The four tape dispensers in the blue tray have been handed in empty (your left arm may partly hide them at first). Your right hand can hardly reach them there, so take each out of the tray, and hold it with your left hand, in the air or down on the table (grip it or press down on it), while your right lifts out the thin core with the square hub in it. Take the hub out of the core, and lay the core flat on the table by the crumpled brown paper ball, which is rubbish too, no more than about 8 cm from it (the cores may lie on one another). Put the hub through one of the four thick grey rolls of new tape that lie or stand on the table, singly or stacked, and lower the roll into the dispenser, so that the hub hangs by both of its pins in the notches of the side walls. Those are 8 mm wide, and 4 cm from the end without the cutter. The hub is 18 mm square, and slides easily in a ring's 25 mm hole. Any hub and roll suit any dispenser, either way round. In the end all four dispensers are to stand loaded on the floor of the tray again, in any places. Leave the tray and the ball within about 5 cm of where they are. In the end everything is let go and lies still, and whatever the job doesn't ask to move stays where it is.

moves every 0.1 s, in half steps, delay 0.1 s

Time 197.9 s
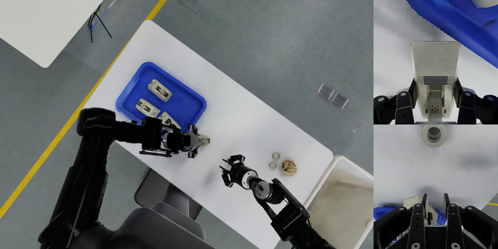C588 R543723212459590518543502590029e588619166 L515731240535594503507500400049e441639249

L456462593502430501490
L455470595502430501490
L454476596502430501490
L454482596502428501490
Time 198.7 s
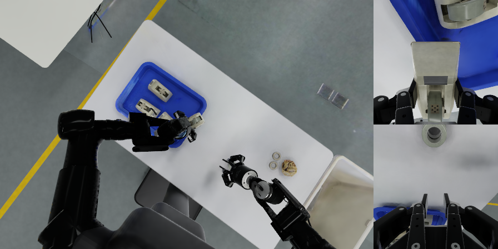C588 R543723212459590518543502590029e588619166 L507727259529594519555500416049e432640248

L452500592502430501490e506472517
L456514581502440501490
L462526573502448501490
L471546557503462502490
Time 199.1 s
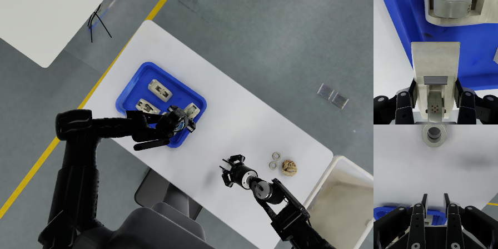C588 R543723212459590518543502590029e588619166 L502727269523594525575500433049e432639248

L479562543503474502490e537506501
L488570528502484501490e541514497
L494574518502490501490
L498564515502494501490
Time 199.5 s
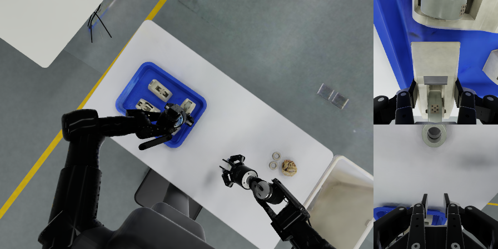C588 R543723212459590518543502590029e588619166 L499734273519594528582500443049e435639249

L500558512
L499546509
L499540506
L498532503
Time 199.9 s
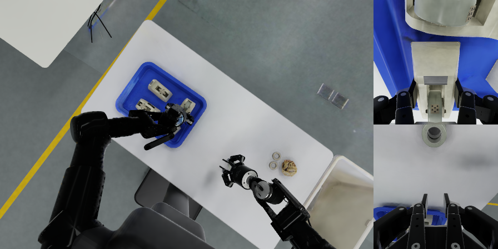C588 R543723212459590518543502590029e588619166 L499740275518594529583501445049e438642248

L498526503
L499520502e516500500
L499514502e513498501
L499508502
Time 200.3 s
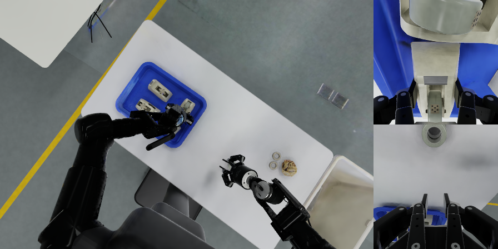C588 R543723212459590518543502590029e588619166 L498744274518594528583501445049e440643247

L501502505
L503500507503500499518
L503498507503500499518
L501498505503500499514
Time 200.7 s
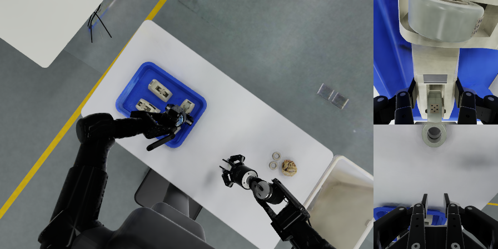C588 R543723212459590518543502590029e588619166 L498744275518594529583501445056e441643247

hold
hold
hold
hold
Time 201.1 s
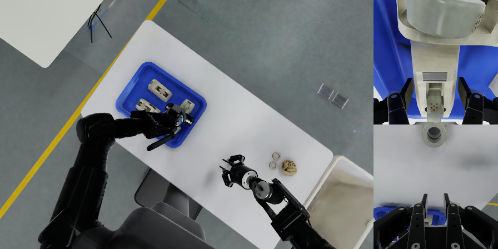C588 R543723212459590518543502590029e588619166 L499744275519594529583501445065e441642247

L496478495
L493458491
L492438490500500500507
L491422492500498500507
L491414492500498500505e469436533
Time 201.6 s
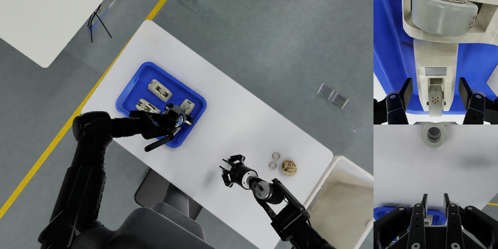C588 R543723212459590518543502590029e588619166 L498741274518594529583501444068e439640248

L491408492e474428536
L491428495
L491450495
L493470496
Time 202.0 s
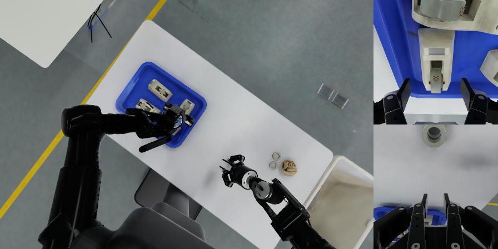C588 R543723212459590518543502590029e588619166 L498731273519594530583501444071e436634252

L494482499
L494488499
L496494500
L496496500
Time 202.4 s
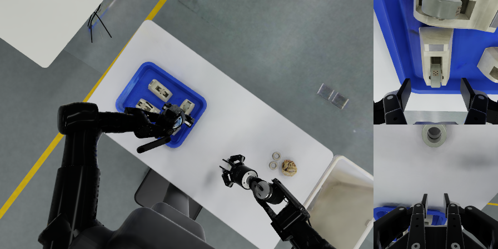C588 R543723212459590518543502590029e588619166 L498728273518594530583501445071e435631253

hold
hold
hold
hold
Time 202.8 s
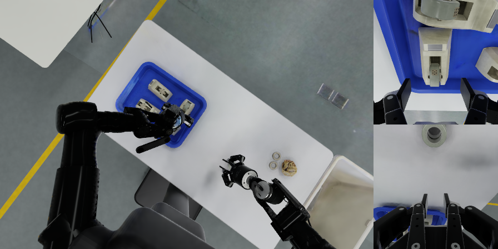C588 R543723212459590518543502590029e588619166 L497728273518594530584501445071e435631253

hold
hold
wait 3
L504502498
L504500498
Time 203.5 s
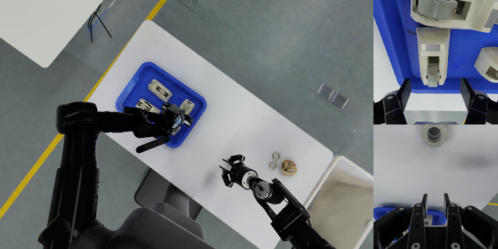C588 R543723212459590518543502590029e588619166 L497728273518594530584502445071e435631253

hold
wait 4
L486502501500484500500
L471502501500470500500
L460504502500454500500
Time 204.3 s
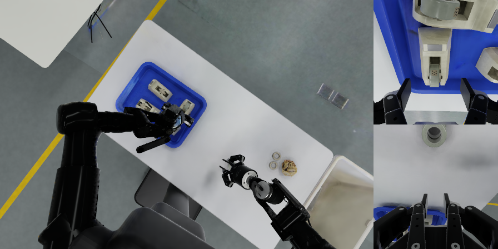C588 R543723212459590518543502590029e588619166 L497728273518594530585501447071e436630253

L445506502499444502500
L438506507501436503500
L434506505501432503500
L431506506501430503500
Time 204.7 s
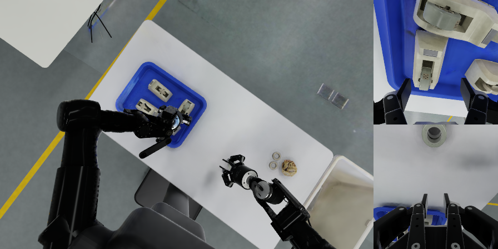C588 R543723212459590518543502590029e588619166 L491729273511594532594500467071e438628255

L429506506501428503500
L429506506501426503500
L427506505501426503500
L427506505501426503500
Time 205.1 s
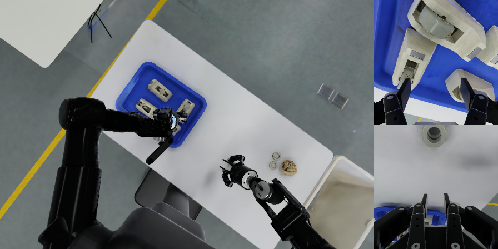C588 R543723212459590518543502590029e588619166 L485730273503594533600500491071e440625256

L428506504501426503500e510492503
L428506504501426503500e508494502
L430506505501426503500
L431506506501426503500
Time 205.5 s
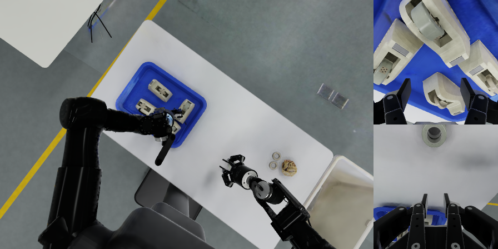C588 R543723212459590518543502590029e588619166 L477731273493594532598500519071e440625256

L430506505501426503500
L431508503501426503500e494502499
L429508502501426503500e493502500
L443506501501442503500
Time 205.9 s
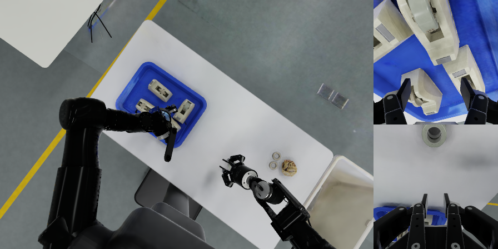C588 R543723212459590518543502590029e588619166 L469731274484594529589501546071e440625256

L443506501501446503500
L447504503501450503500
L451504504501452503500e542464508
L464500506503462502500
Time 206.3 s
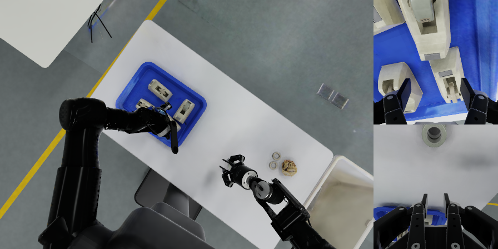C588 R543723212459590518543502590029e588619166 L463733273478594524577502564071e440624256

L468500507503466502500
L469498509503470502500
L470498508503470502500
L470500508502472501500
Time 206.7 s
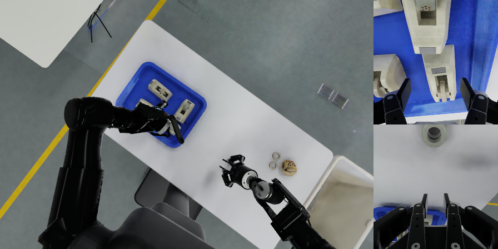C588 R543723212459590518543502590029e588619166 L459733272474594521567502574071e444621257

L473500507502472501500
L478500506502478501500
L485500505502484501500e511492502
L490498506502490501500
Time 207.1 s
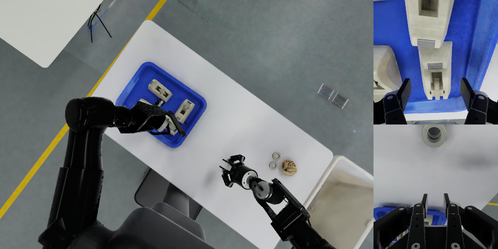C588 R543723212459590518543502590029e588619166 L456733273472594518559502581071e445620257

L492498505502494501500
L495498504
L495498504
L497498505
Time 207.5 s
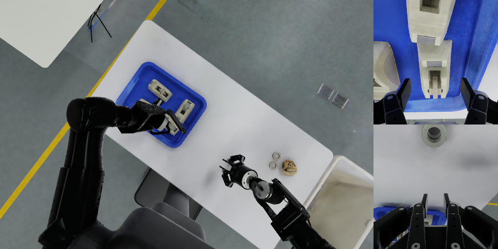C588 R543723212459590518543502590029e588619166 L456733273471594518557502582071e446620257

L498498503
hold
hold
hold
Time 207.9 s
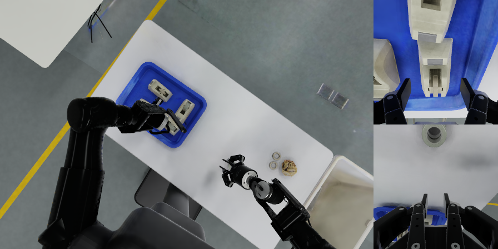C588 R543723212459590518543502590029e588619166 L455733273471594518556502583071e446619257

hold
L497518501
L493536503
L491552504
L486564503e526548483
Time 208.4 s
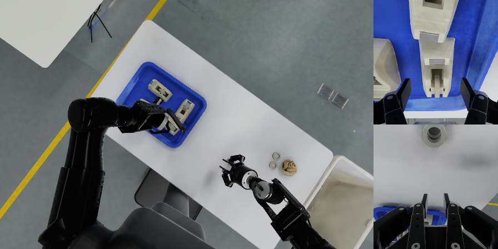C588 R543723212459590518543502590029e588619166 L455735274471594519556501583071e447621256

L486564503499500502495e529546482
L486560503499500502495
L489548503
L490538501
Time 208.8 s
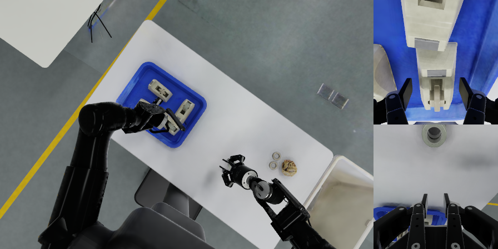C588 R543723212459590518543502590029e588619166 L454741275471594518557502582067e449625255

L493526500500500500491
L494518499500498500491e513512494
L497512498500498500494e512506495
L497510498
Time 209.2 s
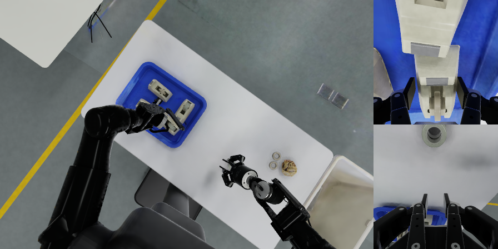C588 R543723212459590518543502590029e588619166 L453744275471594518557502582059e450628254

L498506496
L498504499
hold
hold
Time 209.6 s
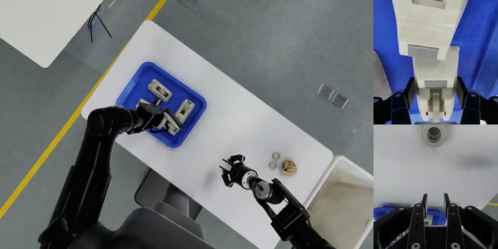C588 R543723212459590518543502590029e588619166 L453745275471594518556502583059e452628254

hold
hold
hold
L501500498500500500460
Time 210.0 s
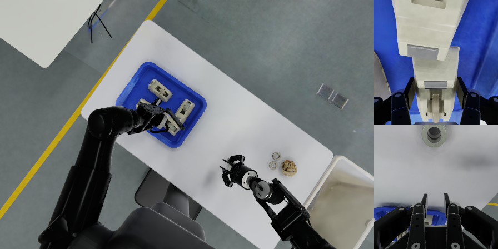C588 R543723212459590518543502590029e588619166 L453745275471594518556502583059e452628254

L501500498500500500460
L501500498500500500460
L501500498500500500460
L501500498498500499460
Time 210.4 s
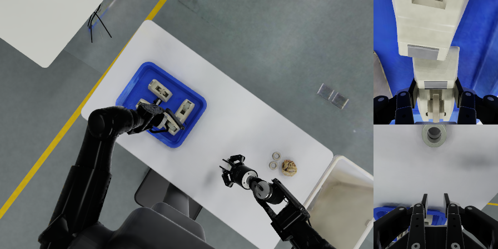C588 R543723212459590518543502590029e588619166 L453745275470594518556501583050e452628254

L500476500
L500452500
L499430502
L499412509
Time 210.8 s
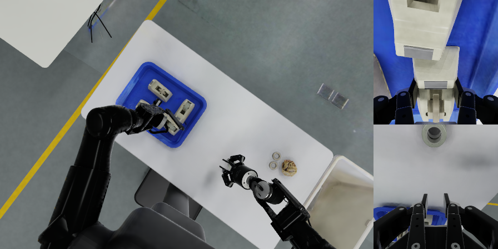C588 R543723212459590518543502590029e588619166 L453742274471594517556502583050e451625255

L500404507e499404521
L500398507e504398516
L499398506502502501490
L498400503503506502490
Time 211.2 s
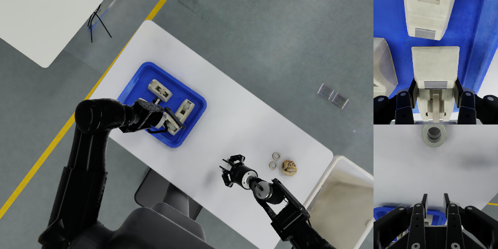C588 R543723212459590518543502590029e588619166 L454732274471594517557502582050e450616257

L505414499503516502490
L514426492503524502490e531418495
L525446485502538501490e547434491
L534462478502550501490
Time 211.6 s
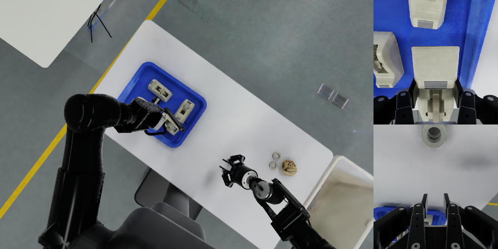C588 R543723212459590518543502590029e588619166 L455724273472594519561502579050e451607258

L544476473502560501490
L549484469502566501490
L552488468503570499490e575476475
L554492464501572498490e577480472
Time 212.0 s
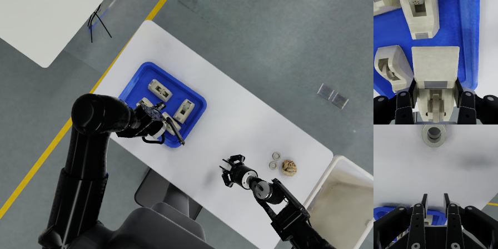C588 R543723212459590518543502590029e588619166 L459721270476594524576502564050e458603256

L555494463501572498490
L555494463501574498490
L556496464502574501490
L557496462502574501490
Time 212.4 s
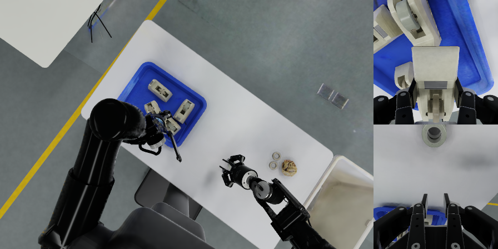C588 R543723212459590518543502590029e588619166 L467720265486594531593502537050e467601253

L557496462502574501490
L557496462503574499490
L557496462503574499490
L557496462503576499490
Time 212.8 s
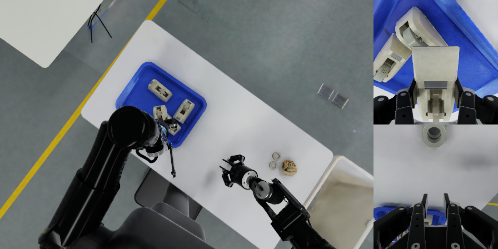C588 R543723212459590518543502590029e588619166 L473720261494594533599502513050e472601250

L557496462501576498490e537500478
L557496462501576498490e531500479
L557498462501576498490
L557498462502574501490
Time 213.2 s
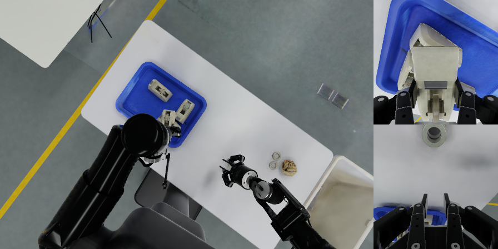C588 R543723212459590518543502590029e588619166 L480720256505594533599501484050e477601247

L557498462502574501490
L558498460502574501490e521500484
L558502460503576499490e513504489
L558506460503576499490
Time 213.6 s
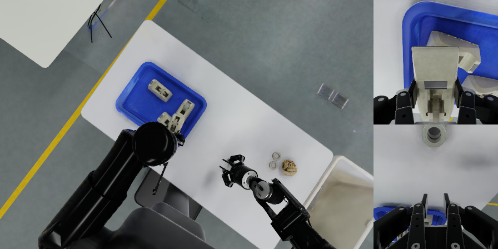C588 R543723212459590518543502590029e588619166 L487720251514594530590500457050e481601244

L558514460503576499490
L560522459503576499490
L556528461503574499490e509526493
L554532460502574501490
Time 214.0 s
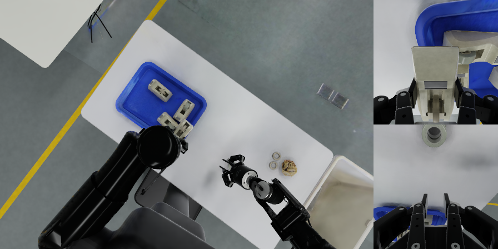C588 R543723212459590518543502590029e588619166 L495722246523594525573500432050e483603243

L554534460502574501490
L558536458503576499490
L557536459503576499490
L557538459503576499490
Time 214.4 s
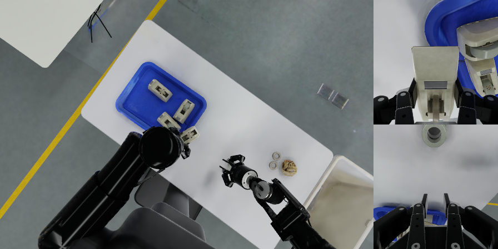C588 R543723212459590518543502590029e588619166 L502726240530594516548500412050e483607243

L557538459503576499490
L556538461503576499490
L556538461503574499490
L556538461503574499490
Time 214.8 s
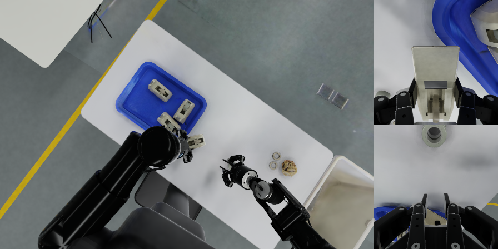C588 R543723212459590518543502590029e588619166 L508730234534594507524499403050e483610243

L555538463503574499490
L555538463503574499490
L555538463503574499490
L552538463504572500490
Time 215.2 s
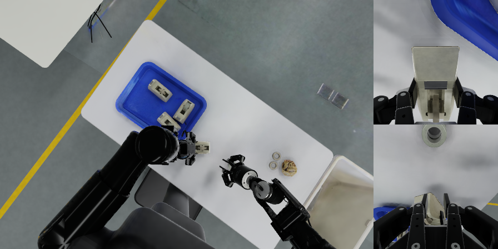C588 R543723212459590518543502590029e588619166 L515734229535594497495499400050e482615243

L541530473504558500490
L536530479504550500490
L531530483504542500490e481548500
L524528487502534501490
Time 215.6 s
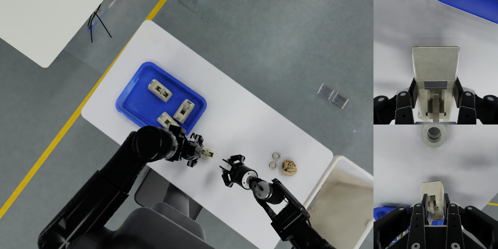C588 R543723212459590518543502590029e588619166 L520737224534593489471500404050e480620243

L520528491502526501490
L513528498502520501490
L509526501502514501490e473542503
L506526501502510501490e470542503
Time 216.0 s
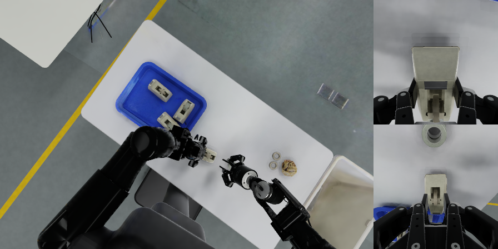C588 R543723212459590518543502590029e588619166 L522741222533593486460500408050e478625243

L503524502502506501490
L500524507
L499522506
L499516506e476528502
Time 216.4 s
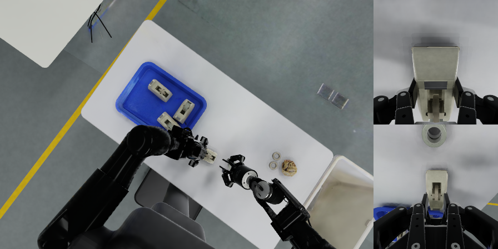C588 R543723212459590518543502590029e588619166 L523743221532594485457500410050e476629243

L499512506e479522504
L500508504
L499504506
L500504504
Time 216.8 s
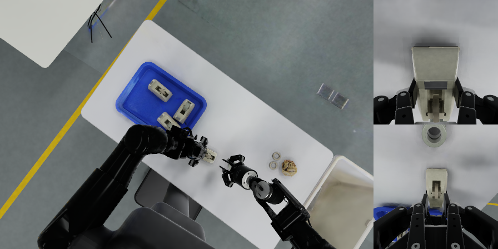C588 R543723212459590518543502590029e588619166 L523745221532594485456500410050e474632243

L500502504
L500502504
hold
hold
